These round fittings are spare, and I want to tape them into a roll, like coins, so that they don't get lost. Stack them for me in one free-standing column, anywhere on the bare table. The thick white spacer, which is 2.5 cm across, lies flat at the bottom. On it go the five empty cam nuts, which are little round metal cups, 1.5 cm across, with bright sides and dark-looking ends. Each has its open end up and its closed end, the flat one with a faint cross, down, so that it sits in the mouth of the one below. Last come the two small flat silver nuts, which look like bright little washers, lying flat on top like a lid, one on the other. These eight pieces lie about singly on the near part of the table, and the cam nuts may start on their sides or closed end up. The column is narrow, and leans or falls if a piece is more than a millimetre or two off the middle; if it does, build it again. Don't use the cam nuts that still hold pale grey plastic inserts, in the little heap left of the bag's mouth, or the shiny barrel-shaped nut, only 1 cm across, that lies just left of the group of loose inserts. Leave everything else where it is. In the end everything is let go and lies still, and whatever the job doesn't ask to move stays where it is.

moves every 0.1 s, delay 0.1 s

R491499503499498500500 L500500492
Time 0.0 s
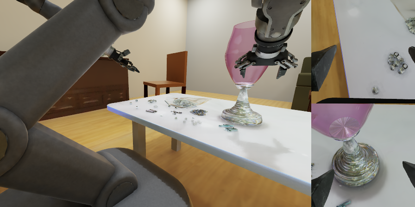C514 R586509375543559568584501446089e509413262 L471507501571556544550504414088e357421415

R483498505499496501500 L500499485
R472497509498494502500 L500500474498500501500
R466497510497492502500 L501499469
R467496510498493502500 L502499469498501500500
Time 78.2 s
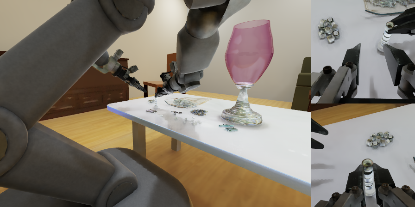C514 R499540457458546578589502546014e521464317 L486533458569560540550500414029e390426481

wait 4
R500500499
R500499499
R500499499
hold
hold
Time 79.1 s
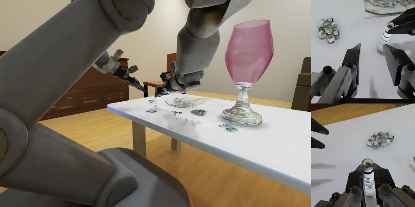C514 R499540456458546578588502547014e521464317 L486533458569560540550500414029e390426481

hold
hold
hold
hold
hold
R500500499
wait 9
R500500500500500500516
R500500500500500500516
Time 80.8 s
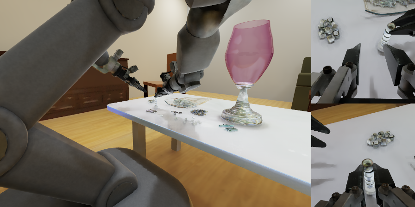C514 R499540456458546578588502547015e521464316 L486533458569560540550500414029e390426481

R500500499500500500512
hold
hold
hold
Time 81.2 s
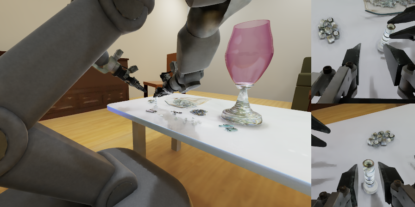C514 R499540456458546578588502547028e521464316 L486533458569560540550500414029e390426481

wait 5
R502493497 L503499497499503501500
R504486493 L506499494499506502500
R511485483501498501500 L511497492498509504500
R516487474502495501500 L515497489498512505500
R517493477501496500500 L514495493499509503500
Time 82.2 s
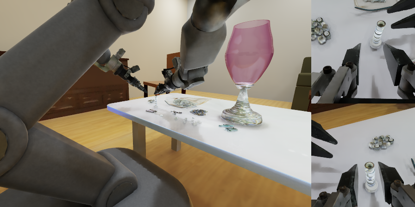C514 R501534451455544578587503549028e523462312 L488534455570565531540501408029e390424483

R517496477501496500500 L513496492498509503500
R517495473502494501500 L513497489498511504500
R521499472502494501500 L514495493499510503500
R522502472501495501500 L514497489499510504500
